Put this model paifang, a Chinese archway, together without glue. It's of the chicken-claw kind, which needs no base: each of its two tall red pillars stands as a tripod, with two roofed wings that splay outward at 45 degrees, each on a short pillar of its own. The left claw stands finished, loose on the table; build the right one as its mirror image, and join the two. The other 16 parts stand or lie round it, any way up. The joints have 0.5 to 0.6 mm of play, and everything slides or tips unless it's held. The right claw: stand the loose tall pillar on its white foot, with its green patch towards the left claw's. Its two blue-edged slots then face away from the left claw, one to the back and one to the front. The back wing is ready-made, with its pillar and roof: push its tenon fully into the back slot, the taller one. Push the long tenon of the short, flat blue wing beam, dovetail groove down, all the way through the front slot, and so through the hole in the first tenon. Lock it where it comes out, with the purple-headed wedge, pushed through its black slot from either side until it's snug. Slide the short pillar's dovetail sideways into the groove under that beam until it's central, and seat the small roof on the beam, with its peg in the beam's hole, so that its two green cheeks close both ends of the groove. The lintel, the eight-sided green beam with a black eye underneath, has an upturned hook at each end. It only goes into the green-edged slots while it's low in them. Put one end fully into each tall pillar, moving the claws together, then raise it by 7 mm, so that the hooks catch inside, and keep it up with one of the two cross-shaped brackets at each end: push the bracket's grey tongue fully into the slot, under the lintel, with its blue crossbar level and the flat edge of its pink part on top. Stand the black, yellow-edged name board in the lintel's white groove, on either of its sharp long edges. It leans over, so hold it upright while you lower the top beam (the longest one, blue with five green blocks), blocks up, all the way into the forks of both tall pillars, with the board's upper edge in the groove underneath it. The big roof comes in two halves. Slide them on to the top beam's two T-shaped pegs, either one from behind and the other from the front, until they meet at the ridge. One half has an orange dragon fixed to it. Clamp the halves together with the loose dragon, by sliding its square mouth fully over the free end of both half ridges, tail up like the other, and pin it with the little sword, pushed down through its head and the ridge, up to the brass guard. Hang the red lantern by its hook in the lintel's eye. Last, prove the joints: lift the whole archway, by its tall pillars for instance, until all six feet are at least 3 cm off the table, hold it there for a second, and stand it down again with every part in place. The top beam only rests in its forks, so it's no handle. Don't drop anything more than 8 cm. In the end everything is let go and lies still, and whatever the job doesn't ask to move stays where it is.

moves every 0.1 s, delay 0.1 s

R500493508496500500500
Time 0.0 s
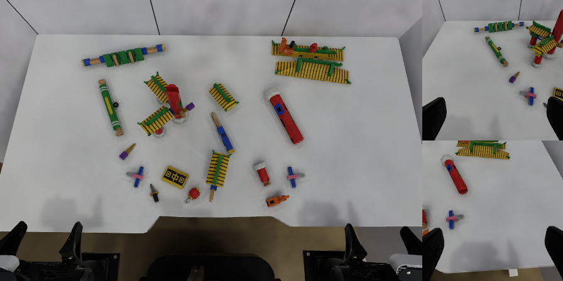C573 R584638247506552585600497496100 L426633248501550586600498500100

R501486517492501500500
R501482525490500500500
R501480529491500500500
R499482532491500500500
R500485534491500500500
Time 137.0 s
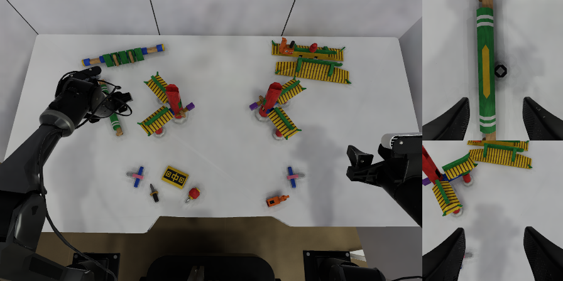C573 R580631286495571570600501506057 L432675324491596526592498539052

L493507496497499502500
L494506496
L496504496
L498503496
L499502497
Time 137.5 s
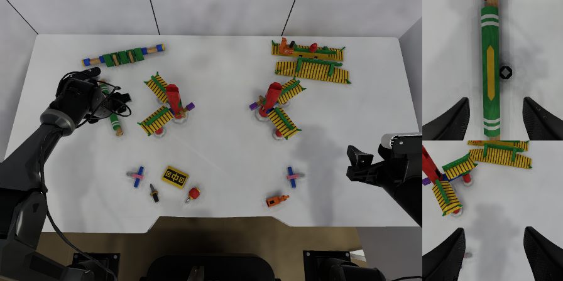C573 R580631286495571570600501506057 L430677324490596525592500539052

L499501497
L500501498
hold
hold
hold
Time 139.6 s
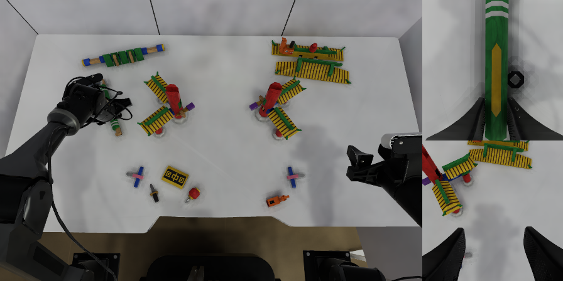C573 R580631286495571570600501506057 L428685325489597523591501541020

hold
hold
hold
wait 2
R489501498505496500500 L501492500
R477502496509492500500 L501484500
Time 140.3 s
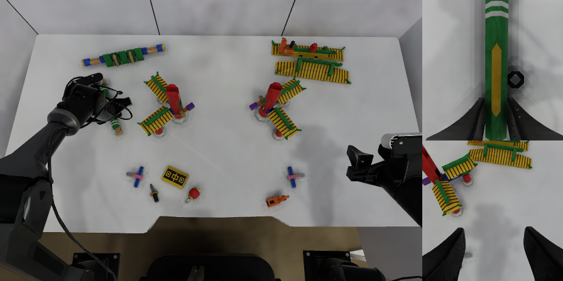C573 R580631286495571571600501507057 L428685325489597524591500541020

R462501494516486502492 L506478483499492493490
R452499493521483504492 L513472466498485486490
R442498491524479507490 L526464450498475475490
R436497490525476510494 L537460441497469467490
R433495489522474512492 L545456441496466462490
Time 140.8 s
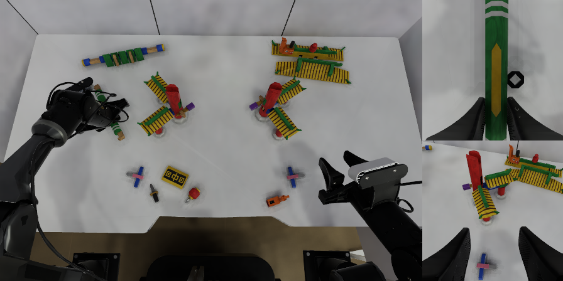C573 R562633281474552581595501531046 L433676315501597523582486556020

R430495488519474513494 L550454443495466460490
R430495487514475514492 L554453447494469458490
R429497486511476514495 L556452449493471457490
R428499486508478512500 L559451453490474455490
R429500485507480512500 L561449455488477454490
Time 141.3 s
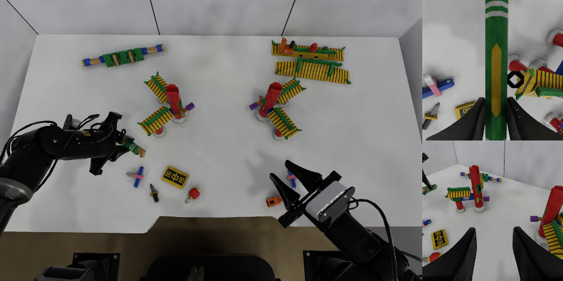C573 R530633274433525570573506568035 L455656292545584530524457587020

R437499488505484510500 L565447458483482453490
R444498489504486510500 L568445459481487452490
R456498491503490509500 L570444463476492453490
R463495493503492508500 L569444466473496454490
R477496496502495505500 L563448473472500459490
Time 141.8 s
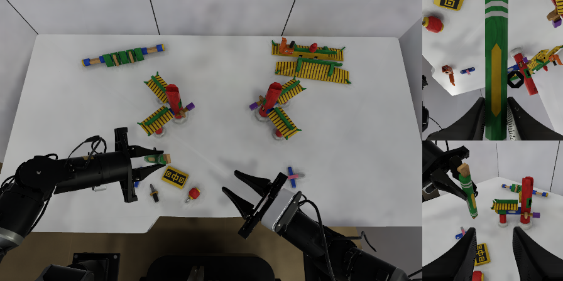C573 R509635269420515558559509580035 L481636279581552527480480596020

R487494499501497504500 L557452478473503464490
R493495499 L546463488478505473490
R494497500 L537469496484505479490
R495497501 L523477498491504487490
R496497501 L513483497496503492490
